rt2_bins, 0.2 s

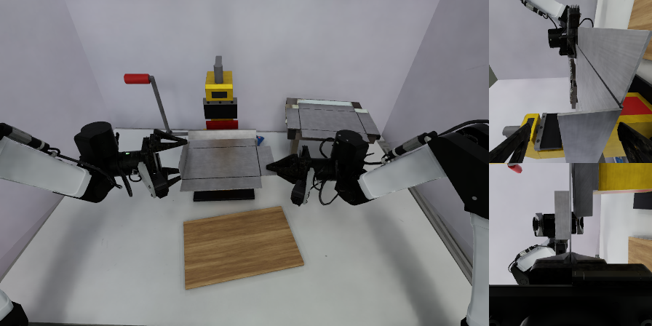R 367 -61 176, 3 100 -2, -4 -2 -100, 2. L 369 153 200, 23 -97 -5, -2 4 -100, 95. Camera -85 3 589, 75 0 -66, 1 -100 1

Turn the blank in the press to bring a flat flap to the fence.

0 129 128 128 128 128 128 255 129 128 127 128 128 129 0
